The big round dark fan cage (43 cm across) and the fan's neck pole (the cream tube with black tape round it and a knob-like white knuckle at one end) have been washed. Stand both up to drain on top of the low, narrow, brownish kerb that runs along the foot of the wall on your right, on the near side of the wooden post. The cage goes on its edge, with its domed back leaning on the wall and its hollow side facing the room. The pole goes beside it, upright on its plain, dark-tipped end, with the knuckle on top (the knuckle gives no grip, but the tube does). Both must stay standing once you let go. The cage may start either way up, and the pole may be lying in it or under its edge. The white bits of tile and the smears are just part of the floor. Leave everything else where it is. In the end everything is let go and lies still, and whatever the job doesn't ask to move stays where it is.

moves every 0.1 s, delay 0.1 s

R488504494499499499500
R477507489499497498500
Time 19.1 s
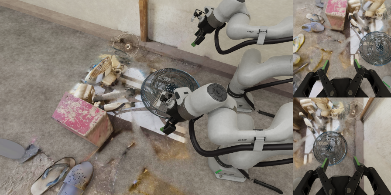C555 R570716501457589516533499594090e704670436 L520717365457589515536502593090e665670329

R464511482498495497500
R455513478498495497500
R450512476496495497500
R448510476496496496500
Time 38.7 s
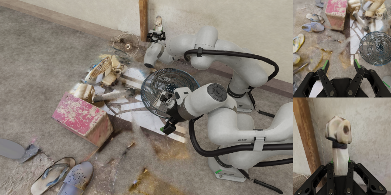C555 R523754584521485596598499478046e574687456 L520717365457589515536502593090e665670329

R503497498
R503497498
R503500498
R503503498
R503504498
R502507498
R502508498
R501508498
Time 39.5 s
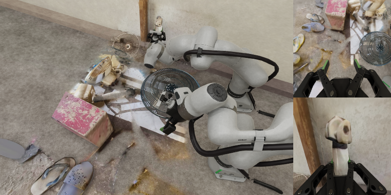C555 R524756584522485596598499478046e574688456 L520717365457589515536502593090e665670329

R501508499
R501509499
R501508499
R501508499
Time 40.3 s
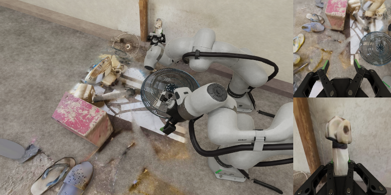C555 R524760584522484596598499478046e573691456 L520717365457589515536502593090e665670329

R502509499e496510496
R502512499
R502515498
R502516497
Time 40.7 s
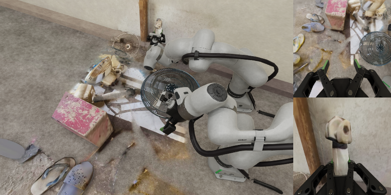C555 R524760585522483596597500477046e572692456 L520717365457589515536502593090e665670329

R502519497
R502522497
R502523497
R502523497
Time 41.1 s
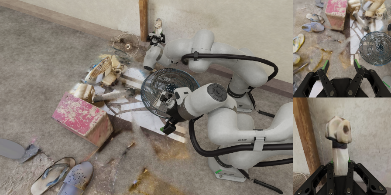C555 R524760585523482596597500477046e572693456 L520717365457589515536502593090e665670329

R502523497
R502523497
R500500500500500500490
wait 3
R500500500500500500536
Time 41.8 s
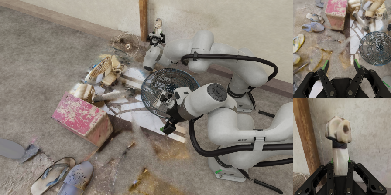C555 R523760585523482596597500477046e571694456 L520717365457589515536502593090e665670329

R500500499500500500536
R500500498500500500536
R500501497500500500527
R500503497499500500513
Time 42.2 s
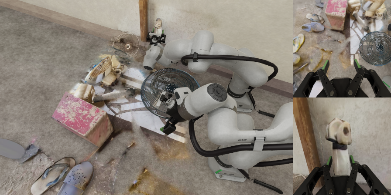C555 R523759585523481596597501477075e571694455 L520717365457589515536502593090e665670329

R501504498
R501505498
R501505498
R501505498
R501504498
R501504498
R501504498
R501503498
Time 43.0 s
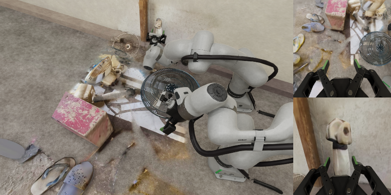C555 R523759585523482596597501477081e571694455 L520717365457589515536502593090e665670329

R501503498
R501503498
R501503498
R501503498
R501502498
R501501499
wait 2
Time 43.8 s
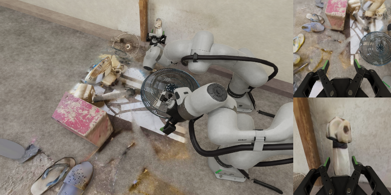C555 R523760585523482596597501477081e571694455 L520717365457589515536502593090e665669329

hold
R498497486 L496503505502501498500
R495494473 L491506510504502496500
R492491460 L487509515506503495500
R493487451 L483511520508503493500
R496486448 L481511523509504492500
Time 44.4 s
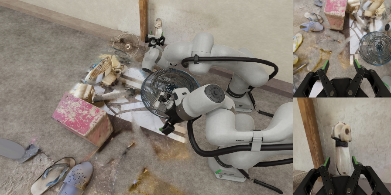C555 R520759579522481596598502478081e572694451 L519719366459589517536499593090e662667328

R501488461498502498500 L484507519507504493500
R505490462495502498500 L483506518507504494500
R507491461492502499500 L482506519507504494500
R507491456490502500500 L481507520508504493500
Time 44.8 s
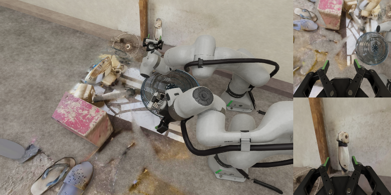C555 R516756565521481596598502479081e574691444 L515723372465591524538490592090e653660326

R508491463491502500500 L485505517507504494500
R510492460488501500490 L483506518507504494500
R513494457485500501490 L482506520508504494500
R515496455482500501490 L481507521508504494500
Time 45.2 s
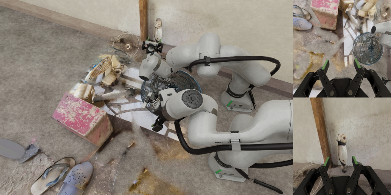C555 R516755556521488597598503479076e578685441 L512725375470591529539484590090e646656326

R517497450478499502492 L479510524509505492500
R518498448475499503493 L476512526510505491500
R516498459478498502493 L478509522509505493500
R517498458478498503493 L478511522509505493500
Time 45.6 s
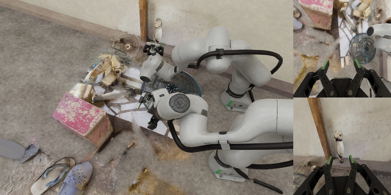C555 R518755542521504598598503479064e586674439 L508728381478590538541473587090e636651325

R517499457476497503493 L479511524509505492500
R515499463480498502493 L482508521508504494500
R515498458479497502493 L483510522508504493500
R515497455478497503493 L484510524509504492500
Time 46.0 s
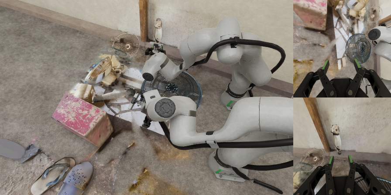C555 R520756532519523595598503479057e596663442 L503732387485588545542464583090e625648326

R513497461481497502493 L487508521508504493500
R513496458480496503493 L487510522508504492500
R514497455479496503493 L488510524508505492500
R513497458481496503493 L490509522508505493500
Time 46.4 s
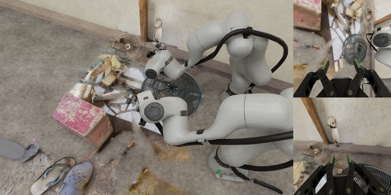C555 R523757521517541590598504480047e604656445 L500735392492585552541455579090e615645329

R513496455480496503493 L490510522508505493500
R513496452480495504493 L491511523509505492500
R512496455481495503493 L492509522508504493500
R512496453481495503493 L492510522508504493500
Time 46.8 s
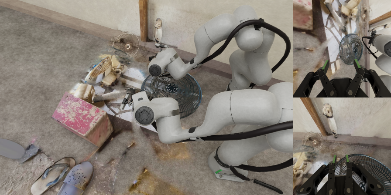C555 R525759508513557581598505481037e613651449 L498739398500581559540446574090e607644333

R513496452481495503493 L492510523508504493500
R512496452482496504494 L493510523508504493500
R512497450482495504494 L493511523508504493500
R512498449482495504494 L494511523508504493500
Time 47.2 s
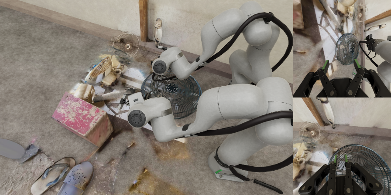C555 R527761495509571570598506481030e620648453 L498743404508577564538439569090e599644339

R512499448482495504494 L494511523509504493500
R510496462487496503500 L494507517507504496500
R510496463487495502495 L495508517507504496500
R509497460487495503495 L496507519507503495500
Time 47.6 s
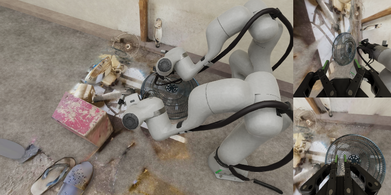C555 R529764481505582557598507482024e626646455 L497747410515571568536432563090e592644346

R509499453485495503495 L498508522508503494500
R509496463489496503500 L497507517507503496500
R509496462489495502495 L497508517507503496500
R509497459488496503495 L497508519508503495500
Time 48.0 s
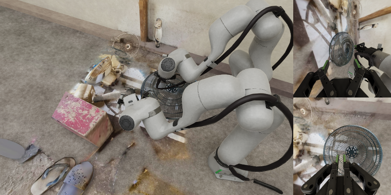C555 R529766471502587548598507482019e628645456 L498749414520567572534427559090e587645350

R509500453486495503500 L498509521509503494500
R509497463489495503500 L497507517507503496500
R509498463490495503500 L497509517506503496500
R509498460489496503500 L498509518507503495500
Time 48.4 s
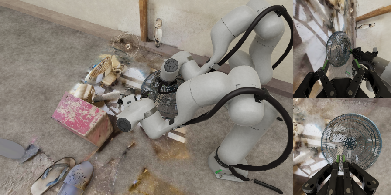C555 R530769459499592538598508482014e629645456 L499752419525561575532422554090e582647356

R509500453487496503500 L499509521509503494500
R509498463490496502500 L498508517507502496500
R509498462490495502492 L498509518507502496500
R509499460489495503492 L498509519508503496500
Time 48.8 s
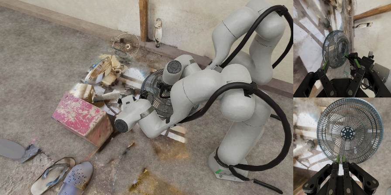C555 R531772448497596529598509482014e630645456 L500756424530556577528418549090e578650361

R509501453488495503493 L499508521510503495500
R509498464491495503500 L498507516508502496500
R509499462491495502500 L497509516508502495500
R508501460490495503500 L498509518508502495500
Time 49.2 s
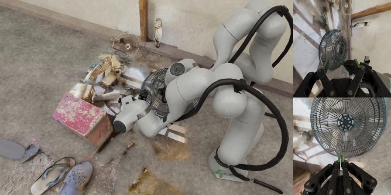C555 R532774437493598519598510482007e630645455 L501759429535550579525414543090e573653365

R508503453488495503500 L499509520509503494500
R507502464491495502500 L498507516508502496500
R506507464492495502493 L497508517508502496500
R504512463492495502493 L497508518509502495500
